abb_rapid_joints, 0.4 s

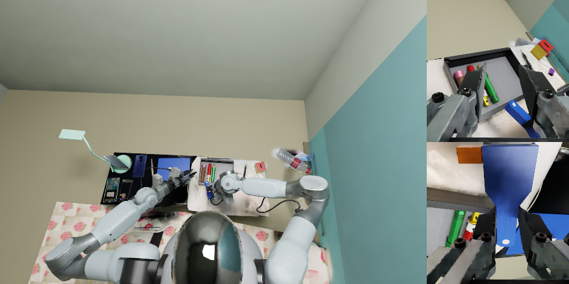R joints 10 57 -77 104 -51 19 -41, 364 40 112, 10 39 -92, -33 88 34, 20. L joints 63 -25 2 -115 -73 11 3, 431 127 226, 61 -64 -47, -51 -77 39, 31. Camera 73 -12 1376, 43 3 -90, 5 -100 -1
T_ROB_R: MoveAbsJ [10.2,57.2,-77.1,104.0,-51.0,19.1,-40.7], vmax, fine, tool0;
T_ROB_R: g_MoveTo 19.8;
T_ROB_L: MoveAbsJ [63.4,-25.0,1.7,-115.0,-72.8,10.6,3.0], vmax, fine, tool0;
T_ROB_L: g_MoveTo 31.4;

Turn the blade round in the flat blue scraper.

T_ROB_R: MoveAbsJ [-1.6,47.5,-64.5,108.3,-26.1,-8.4,-41.0], vmax, fine, tool0;
T_ROB_R: g_MoveTo 0.0;
T_ROB_L: MoveAbsJ [62.8,-25.8,2.3,-118.8,-74.3,13.7,1.7], vmax, fine, tool0;
T_ROB_L: g_MoveTo 32.6;
